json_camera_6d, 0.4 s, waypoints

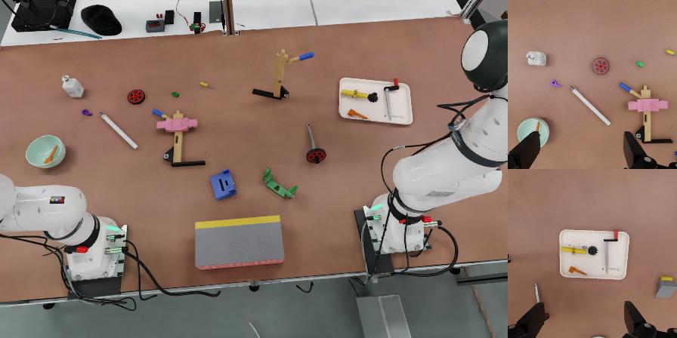R 524 -535 861, -1 49 87, 100 8 -3, 88. L -561 -438 829, 0 37 93, 100 -3 1, 89. Camera 1050, -1 -42 -91
{"right": {"position": [0.524, -0.535, 0.861], "rotation": [0.081, -0.866, 0.494, 0.997, 0.076, -0.032], "gripper": 0.088}, "left": {"position": [-0.561, -0.438, 0.829], "rotation": [-0.026, -0.930, 0.367, 1.000, -0.026, 0.007], "gripper": 0.089}}

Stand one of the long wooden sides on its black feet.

{"right": {"position": [0.492, -0.528, 0.865], "rotation": [-0.079, -0.859, 0.505, 0.995, -0.101, -0.016], "gripper": 0.062}, "left": {"position": [-0.561, -0.438, 0.829], "rotation": [-0.026, -0.930, 0.367, 1.000, -0.026, 0.007], "gripper": 0.089}}
